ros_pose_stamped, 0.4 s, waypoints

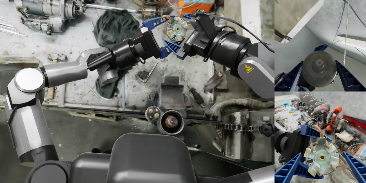R 486 -104 321, 52 70 -50, 83 -56 8, 100. L 486 -101 321, 40 -85 34, 63 52 58, 77. Camera 148 -2 983, 19 1 -98, 8 -100 0
right_pose: {position: {x: 0.4858, y: -0.1039, z: 0.3207}, orientation: {x: -0.754, y: -0.425, z: -0.457, w: 0.204}}
right_gripper: {position: 0.1002}
left_pose: {position: {x: 0.4860, y: -0.1014, z: 0.3213}, orientation: {x: 0.450, y: 0.360, z: -0.192, w: 0.795}}
left_gripper: {position: 0.0767}

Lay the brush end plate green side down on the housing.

right_pose: {position: {x: 0.3836, y: -0.1988, z: 0.3177}, orientation: {x: -0.743, y: -0.501, z: -0.413, w: 0.162}}
right_gripper: {position: 0.1007}
left_pose: {position: {x: 0.4860, y: -0.1013, z: 0.3216}, orientation: {x: 0.450, y: 0.360, z: -0.192, w: 0.795}}
left_gripper: {position: 0.0361}
